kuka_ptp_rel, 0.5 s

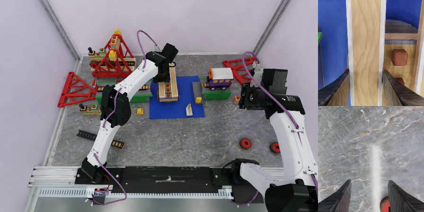R joints -7 61 60 -49 -1 -2, 268 -332 201, 64 -4 -77, -7 -100 0, 37. L joints -35 138 134 -60 -18 -34, 465 21 99, 51 3 -86, 6 -100 0, 31. Camera -110 4 850, 49 3 -87, 1 -100 -3

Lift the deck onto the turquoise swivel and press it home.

R: GRIP(37.6)
L: PTP_REL {A1 -0.07, A2 -0.26, A3 -1.32, A4 1.05, A5 -0.05, A6 -0.06}
L: GRIP(17.9)
